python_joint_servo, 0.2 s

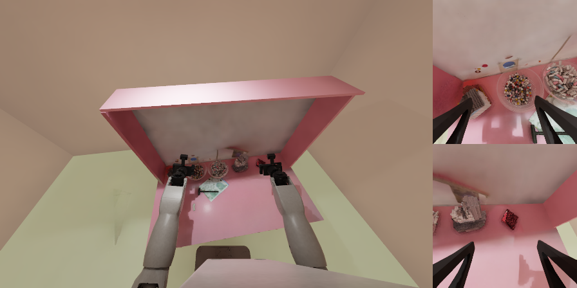R joints 6 -9 0 98 0 -40 -1, 598 -292 279, 79 -10 -61, 0 -99 16, 89. L joints -6 8 -1 -98 1 41 0, 597 273 275, 79 6 -61, -3 -99 -13, 89. Torso joints -30. Base. Camera 159 59 1003, 66 0 -75, 0 -100 0
right.servo_j([0.100, -0.152, -0.001, 1.713, 0.004, -0.705, -0.015])
right.gripper.move(0.089)
left.servo_j([-0.102, 0.148, -0.020, -1.715, 0.012, 0.707, -0.007])
left.gripper.move(0.089)
torso.move(-0.030)
base.move(0.000, 0.000, 0.000)

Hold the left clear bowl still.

base.move(0.010, -0.002, -0.003)
